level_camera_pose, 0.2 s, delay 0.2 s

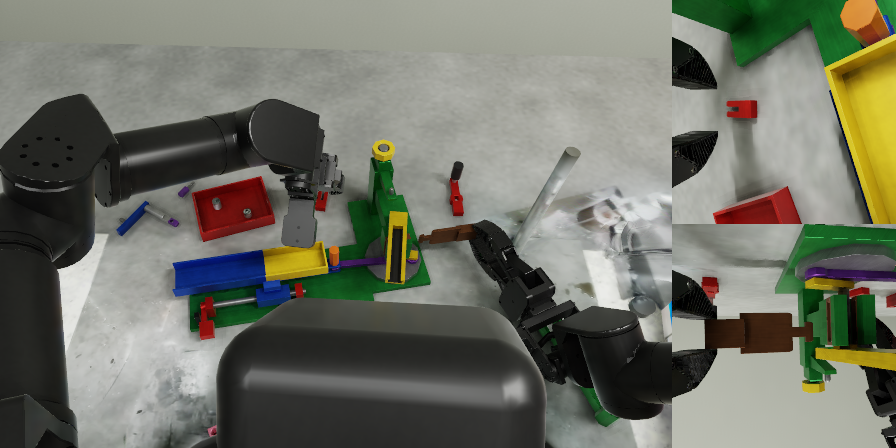R 247 754 526, -42 -1 91, 3 -100 0, 26. L -30 764 641, 7 87 50, -99 0 13, 39. Camera 833, 0 81 59, 100 0 0
R562689381458499591503400500026 L492691410507587550401500513039

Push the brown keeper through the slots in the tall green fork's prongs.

R558691381458499591502400501014 L492691410507587550401500513037
